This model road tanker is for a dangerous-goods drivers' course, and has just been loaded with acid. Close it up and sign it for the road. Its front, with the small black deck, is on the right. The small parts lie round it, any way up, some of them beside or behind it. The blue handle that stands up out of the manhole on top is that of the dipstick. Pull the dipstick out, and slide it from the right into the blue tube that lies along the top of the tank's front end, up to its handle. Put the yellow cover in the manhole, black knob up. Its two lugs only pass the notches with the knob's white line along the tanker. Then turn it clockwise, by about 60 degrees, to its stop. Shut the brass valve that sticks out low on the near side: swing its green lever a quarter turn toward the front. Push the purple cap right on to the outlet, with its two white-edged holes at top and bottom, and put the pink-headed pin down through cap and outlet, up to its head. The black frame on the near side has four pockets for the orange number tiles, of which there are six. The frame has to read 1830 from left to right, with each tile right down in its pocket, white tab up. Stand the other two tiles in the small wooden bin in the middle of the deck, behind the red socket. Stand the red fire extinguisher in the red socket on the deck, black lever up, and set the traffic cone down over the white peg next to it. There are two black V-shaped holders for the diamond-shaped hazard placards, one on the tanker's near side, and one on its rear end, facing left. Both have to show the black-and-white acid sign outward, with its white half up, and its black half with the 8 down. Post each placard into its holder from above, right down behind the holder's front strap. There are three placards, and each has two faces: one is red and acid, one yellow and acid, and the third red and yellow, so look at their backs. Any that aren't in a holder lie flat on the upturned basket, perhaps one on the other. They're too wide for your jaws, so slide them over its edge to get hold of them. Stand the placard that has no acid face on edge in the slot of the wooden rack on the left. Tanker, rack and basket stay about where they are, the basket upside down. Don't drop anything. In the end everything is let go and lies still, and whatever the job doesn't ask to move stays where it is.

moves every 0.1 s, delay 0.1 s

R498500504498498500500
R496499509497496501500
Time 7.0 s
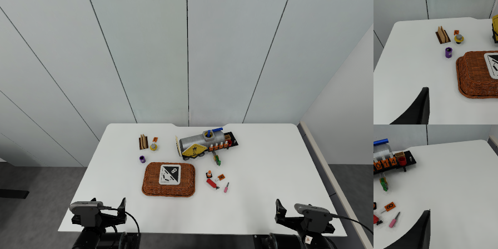C551 R588665295515551584598500483100 L423663300498551586600504500100

R491498520493493501500
R486496531490489501500
R481495542488487501460
R477495549487486501460
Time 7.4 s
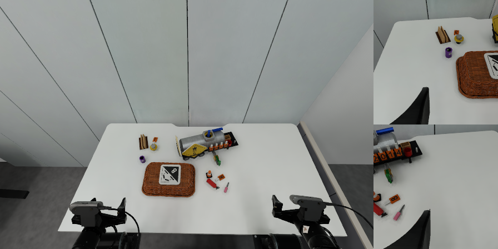C551 R586667300509559580599500488100 L423663300498551586600504500100

R475497555487486500460
R474499558488487499460
R472502561489488498471
R473505564491490498488
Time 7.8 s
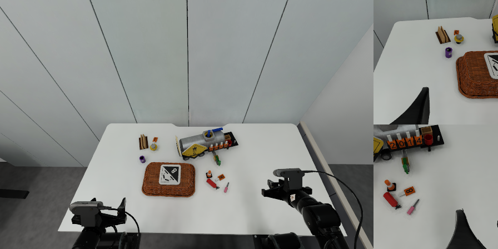C551 R577667318495574567600501506031 L423663300498551586600504500100

R472509569493491498500
R471512572494491498500
R469517573496492498500
R468520573498492499500
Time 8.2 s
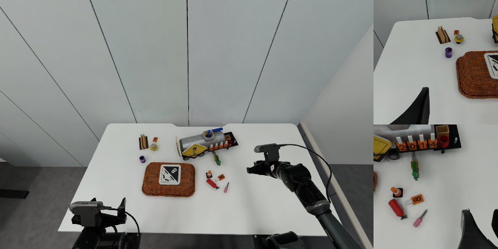C551 R569672340491582557599500516025 L423663300498551586600504500100

R468525572500494500500
R470527572502494500500
R471531568502495500500
R474534565503496500500
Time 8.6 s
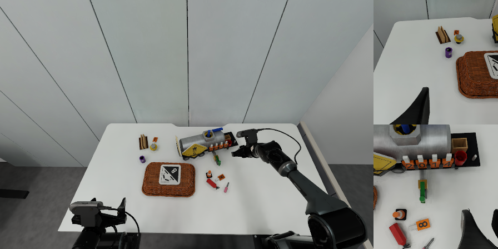C551 R560681360488584553598500522025 L423663300498551586600504500100

R479533553503497500500
R485531543503498500500
R490522529503499500500
R494514520503499500500
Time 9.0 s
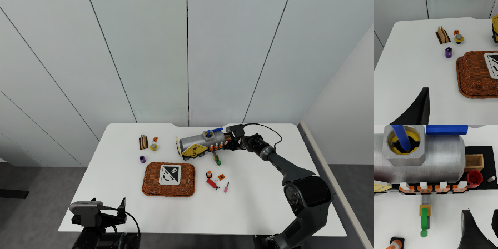C551 R553695378486584553597500525025 L423663300498551586600504500100

R496505512
R497499509
R498497506
R498497505
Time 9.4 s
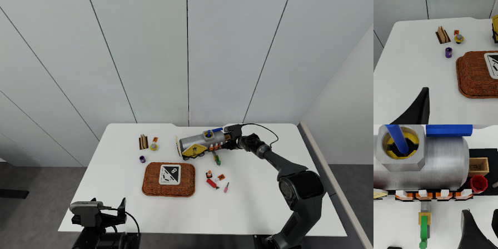C551 R553698381486583553597500526025 L423663300498551586600504500100

R499497505
R499497505
R499498504
R499499502
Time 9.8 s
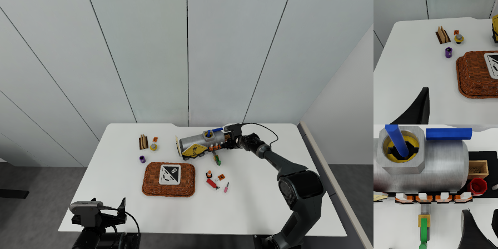C551 R552698382486583554597500526025 L423663300498551586600504500100

hold
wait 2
R499503501
R498506503
R498509504
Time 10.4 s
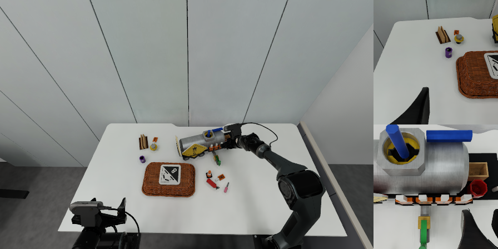C551 R552698383486583555597500526025 L423663300498551586600504500100

R497511505500501501500
R497514508
R496517512
R496517513
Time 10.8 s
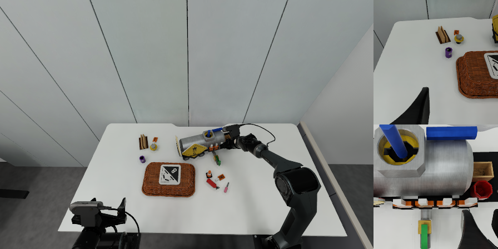C551 R551703385485583554597500525025 L423663300498551586600504500100

R496517513
R497513510
R498510508
R499505505
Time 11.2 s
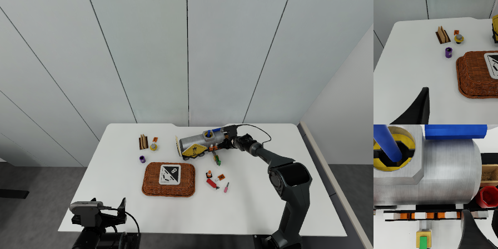C551 R550708388486583554597500525025 L423663300498551586600504500100

R500502503
hold
hold
hold
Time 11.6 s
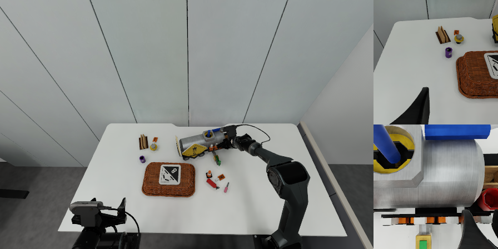C551 R550709389485583554597500525025 L423663300498551586600504500100

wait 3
R501499500500500500476
R501499500500500500476
R500500500500500500490
R500500500500500500492
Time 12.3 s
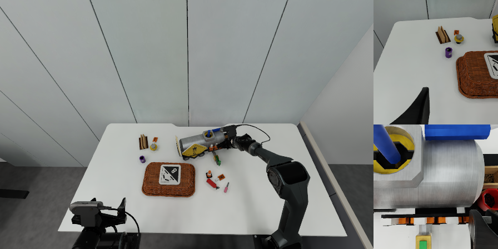C551 R550709389485583555597500525009 L423663300498551586600504500100

R500499500500500500492
R500499500500500500492
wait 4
R500493500
R500487500
R500474499
R500462499
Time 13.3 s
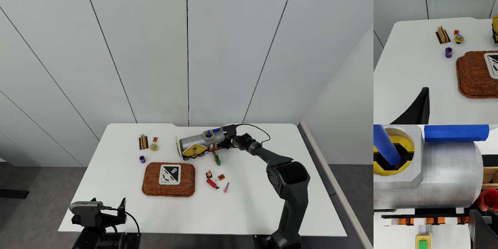C551 R550708389486583554597500525009 L423663300498551586600504500100

R504451495
R508446492502500500492
R511455497
R514468503502501500492
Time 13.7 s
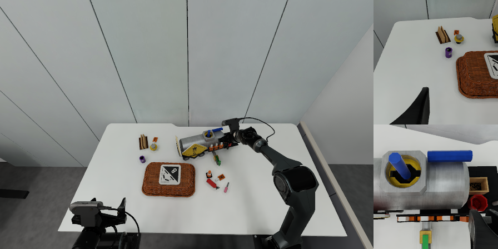C551 R550693389485582556597500526009 L423663300498551586600504500100

R515491521
R513506535501501500492
R508524545
R504539548500500500492
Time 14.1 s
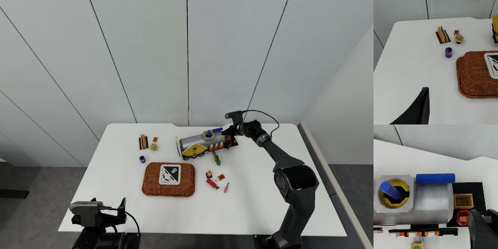C551 R554689397486580559597499525009 L423663300498551586600504500100

R502542537499499500492
R501539526498499500492
R501528513
R501519506498500500492
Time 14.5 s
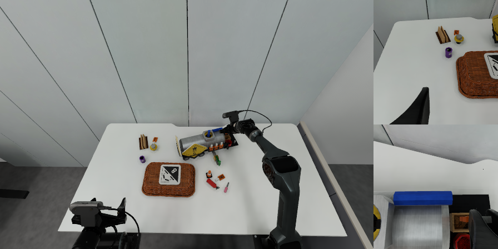C551 R555703408486582556597499526009 L423663300498551586600504500100

R501510503
R501504502
hold
hold
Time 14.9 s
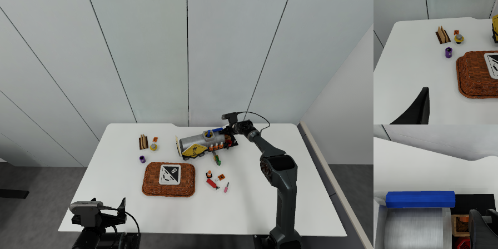C551 R554706409486582555596499526009 L423663300498551586600504500100

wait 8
R501502499499500500492
R502505499498501499492
R502506498
R502507498
R501507497497500499492
R501508497497500499492
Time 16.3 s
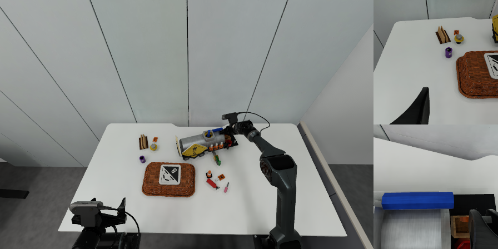C551 R555708409486583555597500526009 L423663300498551586600504500100

R502508497497500499492
R502508496497500499492
R501511496
R501514497
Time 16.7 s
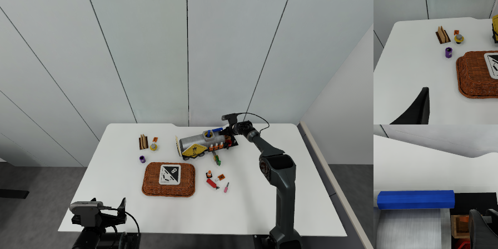C551 R555709409486583554597500526009 L423663300498551586600504500100

R501518497
R501523497499500500492
R501525496
R502526494497500499492
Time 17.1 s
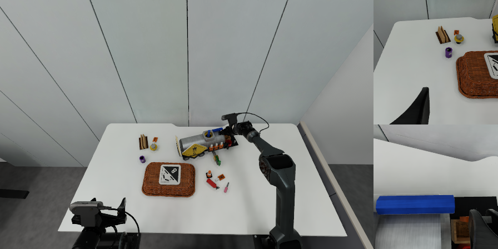C551 R555710411485581556597500526009 L423663300498551586600504500100

R502524491495500499492
R502516491495501499492
R502512491495500499492
R502511491495500499492
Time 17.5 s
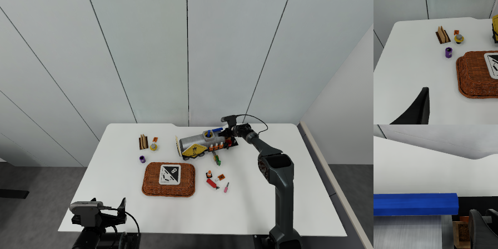C551 R555714411485581556597500526009 L423663300498551586600504500100

R502511491495500498492
R502511491495500498492
R502511491496500499492
R502510492496500499492
R502510493496500499492
R502508493497500499492
R502507494497500499492
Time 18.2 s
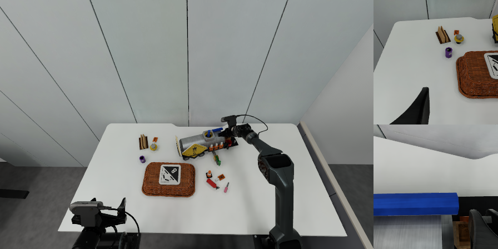C551 R555714411485581557597500526009 L423663300498551586600504500100

R502507494497500499492
R501506494497500499492
R501506494497500499492
R501506495497500499492
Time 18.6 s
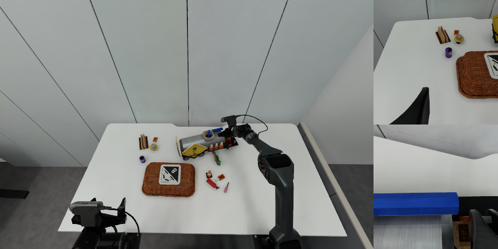C551 R555714411485581557597500526009 L423663300498551586600504500100

R501506495
R501506495
R501506495
R501505495
R501505495
R501505495
R501505495
R501505495
R501505496
R501504496
R501505495
R501501496
R501498496
R501493497499500500492
R500487498
R500482499
R500478500500500500492
R500475501
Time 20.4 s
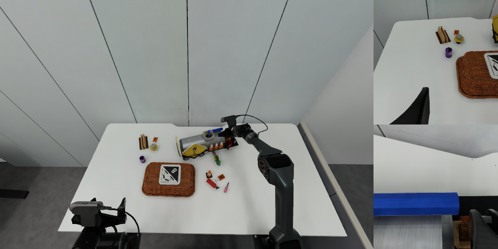C551 R555714410486582556597499525009 L423663300498551586600504500100

R499472502
R499473503
R499474503503500501492
R499475503504500501492
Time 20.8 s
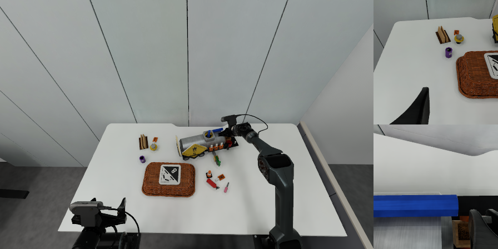C551 R555713410486583554597500525009 L423663300498551586600504500100

R499475503504500501492
R498476504504499501492
R499477504504499501492
R499478504504499500492
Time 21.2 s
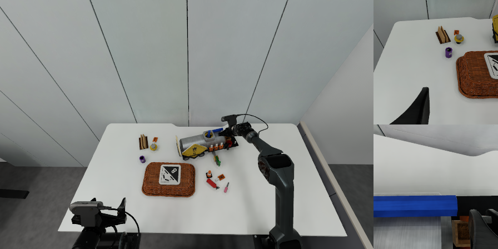C551 R555713410486583554597500525009 L423663300498551586600504500100

R498477504504499500492
R498477504504499501492
R499477504504499501492
R499478504504499501492
R498478504504499501492
R499477504504499501492
R499477504504499500492
R499478504504499500492
R500500500500500500492
hold
R500497501
R500497501
R499497502
R499497503
R499497504
R499497506
R498496507
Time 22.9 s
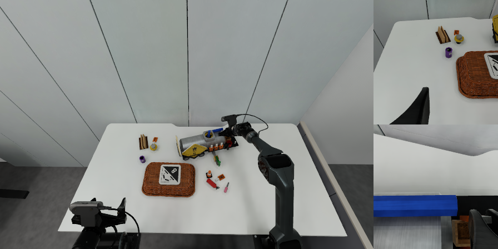C551 R555713410486583554597500525009 L423663300498551586600504500100

R497495507
R495493506
R494491506
R493489506
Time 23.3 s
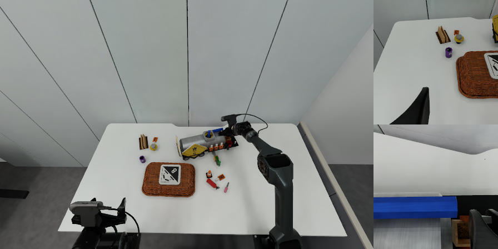C551 R555713410487584552597500525009 L423663300498551586600504500100

R493488505
R497488506
R499487507503499501492
R501486507503499501492
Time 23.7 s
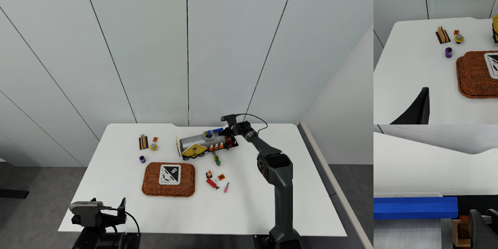C551 R555713410487584552597499524009 L423663300498551586600504500100

R501486507503499501492
R503485508503500501492
R504484508503500501492
R502483507504500501492
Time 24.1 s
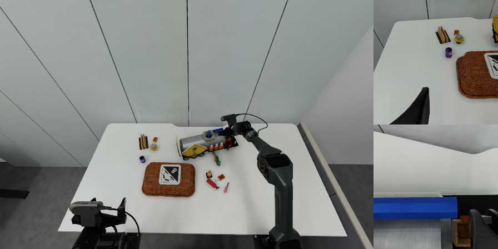C551 R555713410487585552597500525009 L423663300498551586600504500100

R500482507504500501492
R499481506504500500492
R497479506504500500492
R498480506504500501492
R498480506504499501492
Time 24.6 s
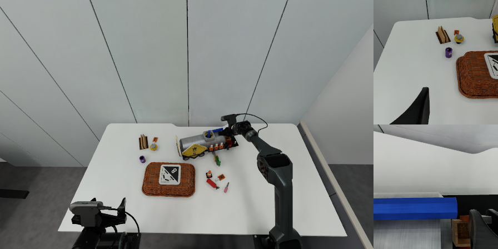C551 R555713410487585551597500524009 L423663300498551586600504500100

R498480506504499501492
R498480506504499501492
R498480506504500501492
R498480506504500501492
R498480506504500501492
R498480506504500501492
R498480506504500501492
R498480506504500501492
R498480506504500501492
R498480506504500501492
R498480506504500501492
R500500500500500500492
hold
R500498501
R500497501
R499497503
R499497505
R498496508
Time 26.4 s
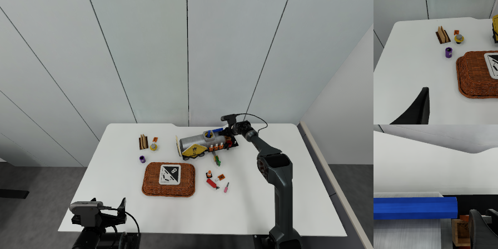C551 R555713410487585551597500525009 L423663300498551586600504500100

R497496512
R496495513
R496493514503500501492
R496490513504500501492
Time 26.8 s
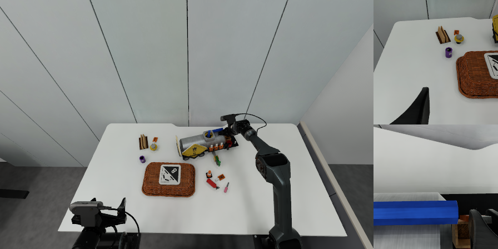C551 R555715411488587548597500524009 L423663300498551586600504500100

R496489513505499501492
R496487513506499501492
R496487512506499501492
R496487512506500502492
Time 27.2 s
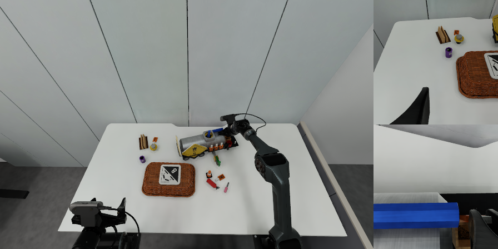C551 R555716411488588546597500524009 L423663300498551586600504500100

R496486512506500502492
R496487512506500501492
R496487511506500501492
R496488509506500501492
R497489509505500501492
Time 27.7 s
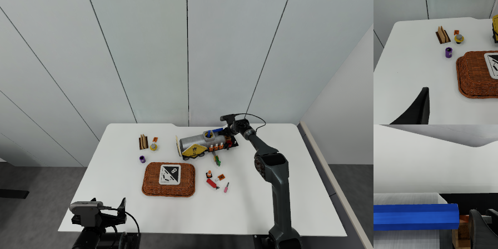C551 R555716411489588546597500524009 L423663300498551586600504500100

R498489509505500501492
R498490507505500501492
R499494504503500501492
R500496502
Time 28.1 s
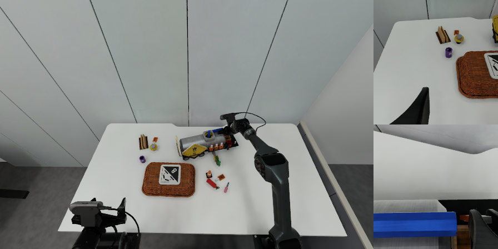C551 R555714413488586549597499525009 L423663300498551586600504500100

hold
hold
hold
hold
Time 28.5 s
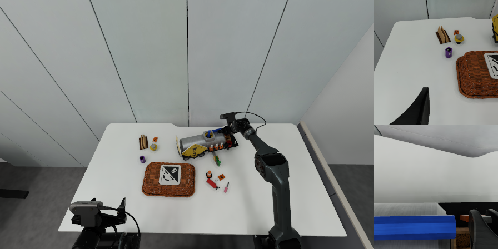C551 R555713413488586550597499525009 L423663300498551586600504500100

hold
R499501499
R499502499
R500495499
R500489499
R500480498
R500472499
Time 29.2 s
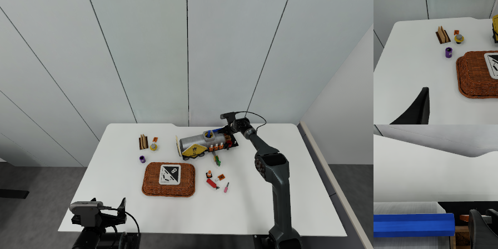C551 R555712413488586549597499524009 L423663300498551586600504500100

R501474494503500501492
R502479489504500501492
R502488486505500501492
R502494486505500501492
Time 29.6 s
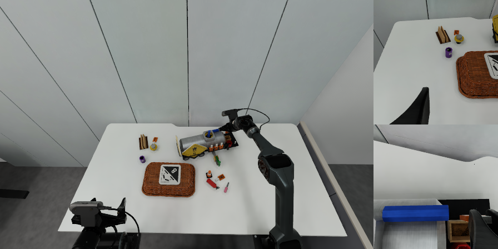C551 R555704411488585551597499524009 L423663300498551586600504500100

R502503490504500501492
R501508493502500500492
R501512497500500500492
R501514499499500499492
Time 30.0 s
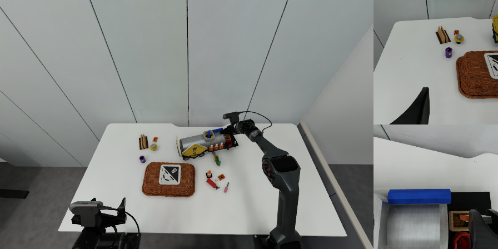C551 R556704407487583554597500525009 L423663300498551586600504500100

R501510500
R500509501
R500508500
R501508500
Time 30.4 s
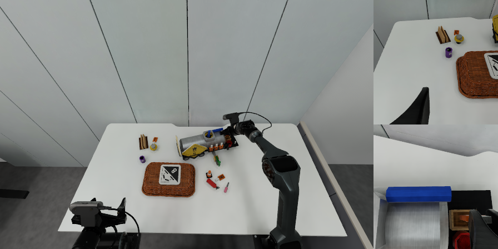C551 R556705406487583554597499525009 L423663300498551586600504500100

R501508500
R501508501
R500506501
R500504500
hold
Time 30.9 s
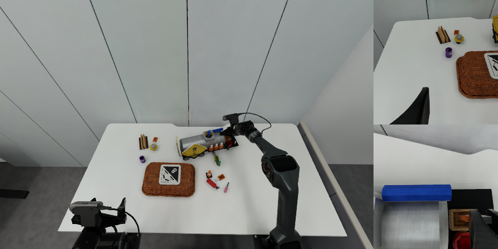C551 R556707406487584553597499524009 L423663300498551586600504500100

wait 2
R499502500498500500492
R499504500496500500492
R499505499496500500492
R499504498497500500492
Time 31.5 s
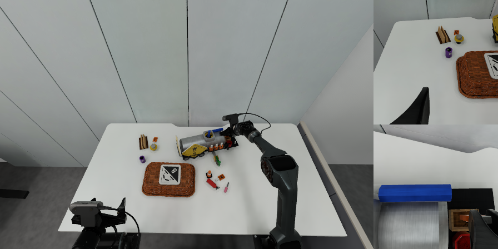C551 R556708407488584553597499524009 L423663300498551586600504500100

R499503499
R499503499498500501492
R499503499
R499503499
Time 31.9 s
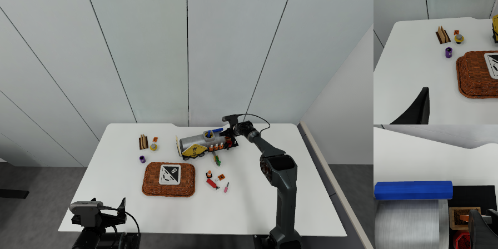C551 R556710406488585551597499524009 L423663300498551586600504500100

R498506500
R498510502
R498514503
R498516505
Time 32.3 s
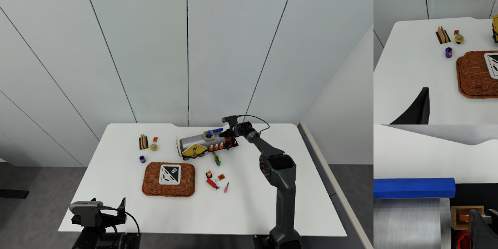C551 R556712406488586550597500524009 L423663300498551586600504500100

R499512504
R499507503
R499502502
hold
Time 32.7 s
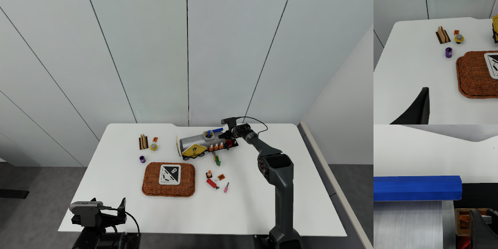C551 R556716407488586549597500524009 L423663300498551586600504500100

hold
hold
hold
R500501500500500500514
R500501500500500500509
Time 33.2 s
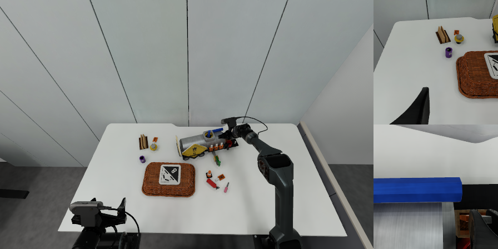C551 R556716407488586550597500524010 L423663300498551586600504500100

R500501500500500500506
hold
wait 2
R501493496
R502487492
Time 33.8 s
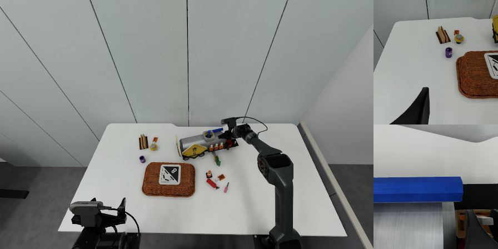C551 R556717407488586550597500524018 L423663300498551586600504500100

R504472483
R505458478
R497453461495509503517
R488455446490516506517
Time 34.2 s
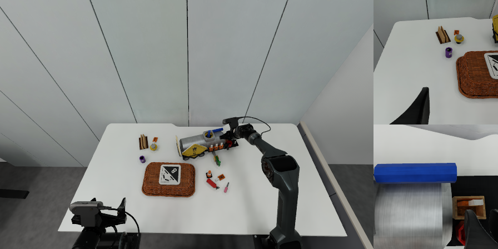C551 R556712403488586550597500524018 L423663300498551586600504500100

R476468432484527507509
R468480427482533506500
R466492428483538502500
R467499430486539498500
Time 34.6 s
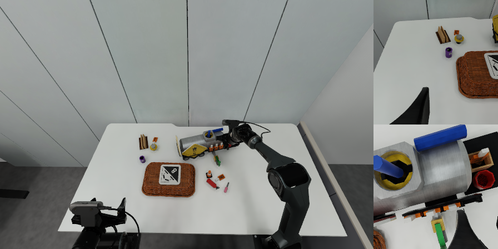C551 R547699382494592539599509494035 L423663300498551586600504500100

R473507441491536495500
R479513450496532493500
R491523470499523493500
R499532485500516493500
